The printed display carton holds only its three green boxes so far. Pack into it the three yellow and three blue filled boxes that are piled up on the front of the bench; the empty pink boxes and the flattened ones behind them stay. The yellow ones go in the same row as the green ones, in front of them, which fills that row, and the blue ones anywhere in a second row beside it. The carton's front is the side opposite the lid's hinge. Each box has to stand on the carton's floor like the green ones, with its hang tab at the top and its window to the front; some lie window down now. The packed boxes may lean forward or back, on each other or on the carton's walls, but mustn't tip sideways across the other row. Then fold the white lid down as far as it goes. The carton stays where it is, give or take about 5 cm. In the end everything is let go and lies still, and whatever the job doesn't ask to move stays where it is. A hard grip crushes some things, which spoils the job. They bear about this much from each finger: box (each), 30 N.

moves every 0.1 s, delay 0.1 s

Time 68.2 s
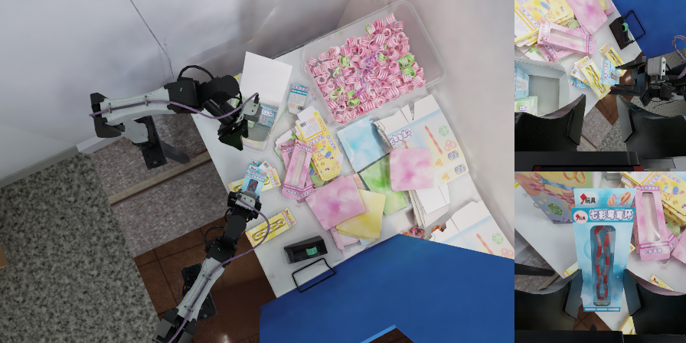C586 R496785252535543583593496463060 L492746288567553447473451417050

R500461533521500489490
R500461529520500490490
R503464523518501491490
R503466520516501492490
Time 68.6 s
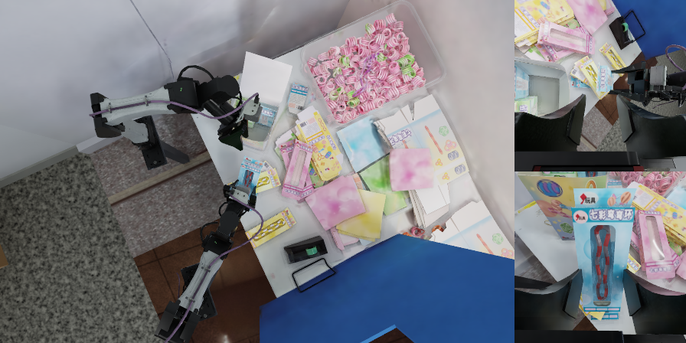C586 R493782260535532588593494465060 L492747288567553447473451417050

R503468517515501492490
R503469516514500492490
R503469515513500492490
R503470514513500492490
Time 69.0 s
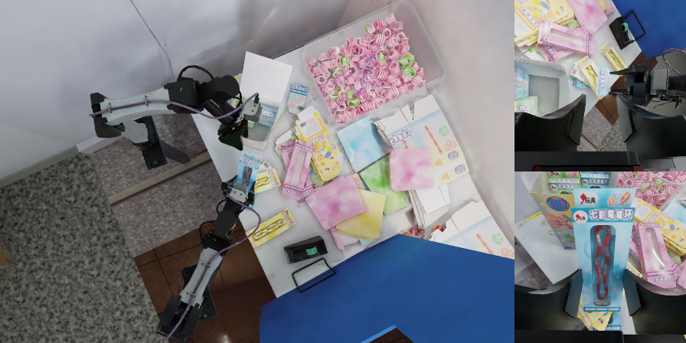C586 R493779264536524590593493465060 L492747288567553447473451417050

R502470514513500492490
R502471512512500492490
R503473510510500493490
R504474507509500493490
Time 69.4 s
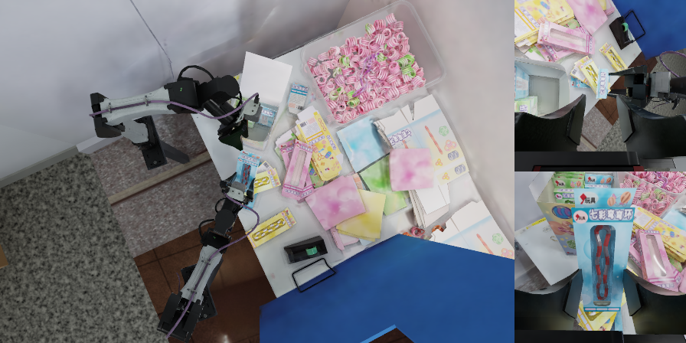C586 R492778266535519592593492465060 L492747288567553447473451417050

R505476506508501494490
R505477506508501494490
R504478505507501494490
R504479505507500495490
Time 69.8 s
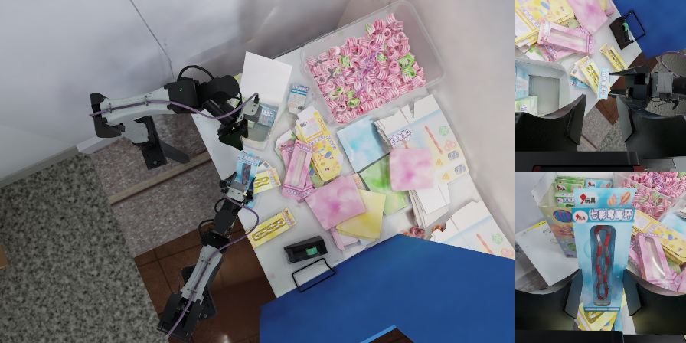C586 R492776267536516592593491465060 L492746288567553448473451417050

R502483504505500496490
R502487503504500497490
R501490502503500499490
R501493502
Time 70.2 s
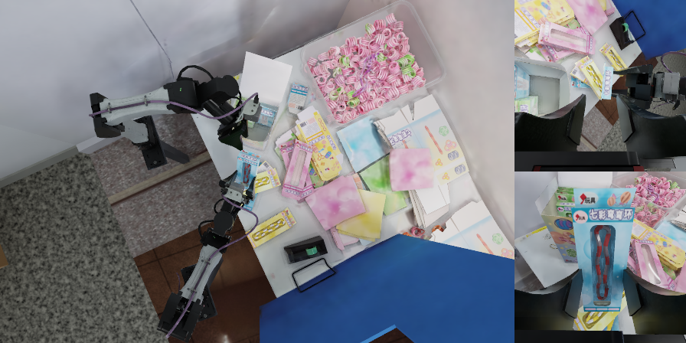C586 R493773268537512592593489465060 L492746288567553448473451417050

R501495502
R501496501
R500496501
R500498501
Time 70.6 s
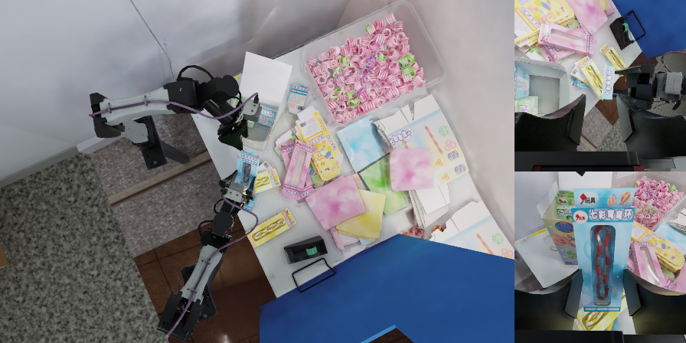C586 R493772268537510593593489464060 L492746288567553448473451417050

hold
hold
hold
hold
L508501492500503501488
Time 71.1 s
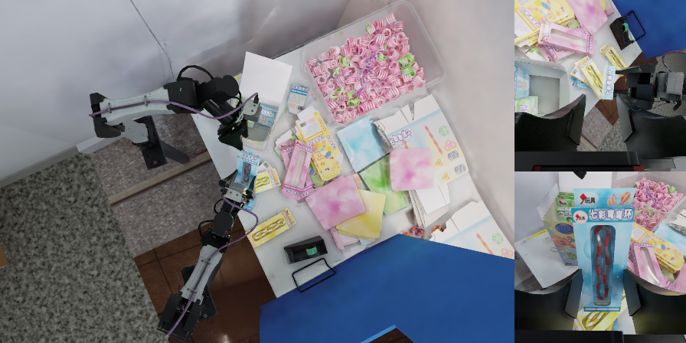C586 R493771268537509593593489464060 L492746288567553448473451417050

L516501486500505501488
L516501486500505501492
L519505486500505502494
L518508488500504502495
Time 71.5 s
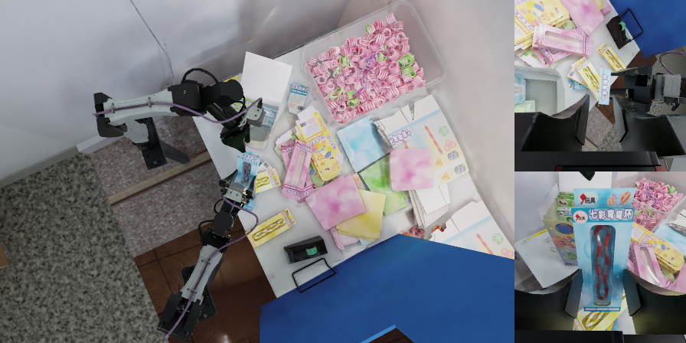C586 R493771268537509593593489464060 L494746285565553445470451418037

L519508488500504502500
L518508489500504502500
L515504493
L513504494
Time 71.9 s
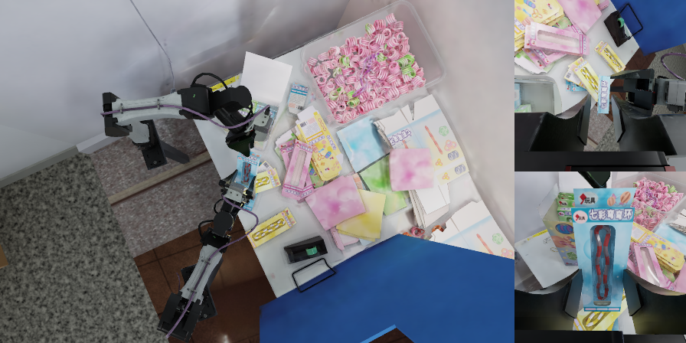C586 R493771268537509593593490464060 L497749281561555443469450419033

L512504495500502501500
L513506494
L514508494500502502500
L513509493500502502500
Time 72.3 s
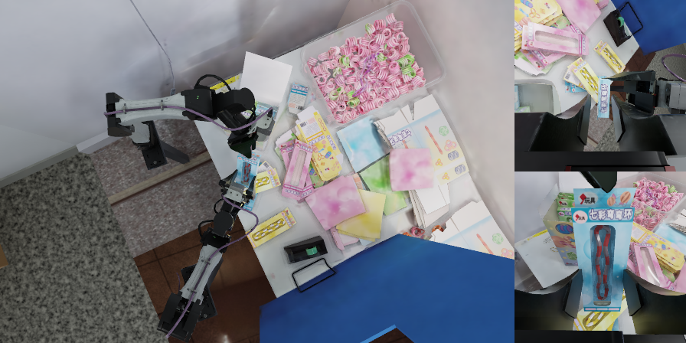C586 R493771268537509593593490464060 L498750280560555442468450419033

L512507494
L511504496500502501485
L510501498500501500485
L510501498500501500490
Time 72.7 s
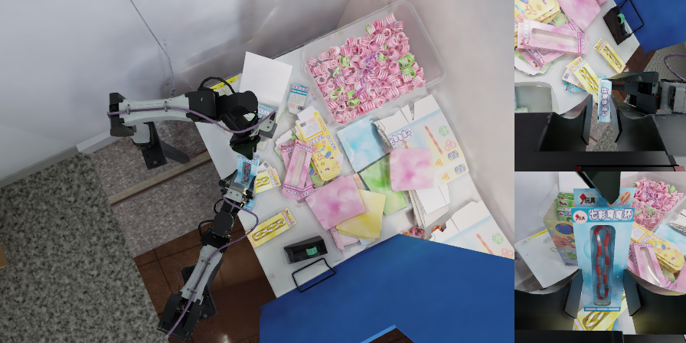C586 R493771268537509593593490464060 L499752279558556441468449420023

L508502498
L508502498
L507502498
L504501498500501500490
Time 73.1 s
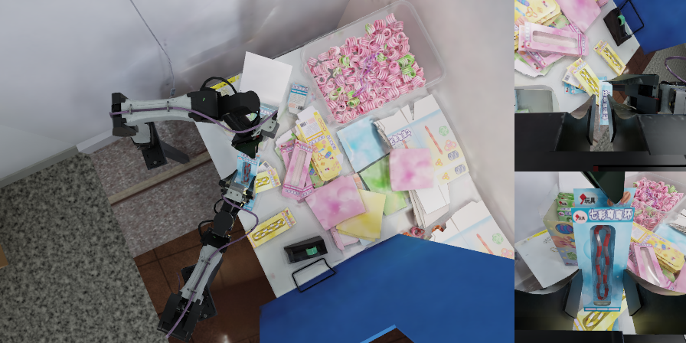C586 R493771268537509593593490464060 L501752279558556441468449420018

L501500499500501500490
L500499500500501500494
hold
hold
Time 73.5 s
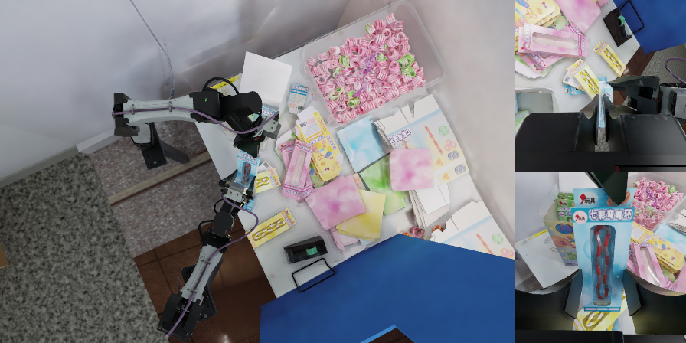C586 R493771268537509593593490464060 L502752279558556441468449420006

L499502500
hold
hold
hold
hold
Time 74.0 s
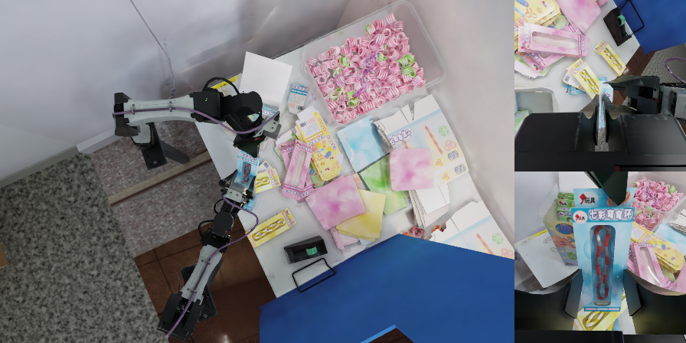C586 R493771268537509593593490464060 L501752279558557441468449420006

hold
L499500499500500500493
L499500499500500500493
L500500500
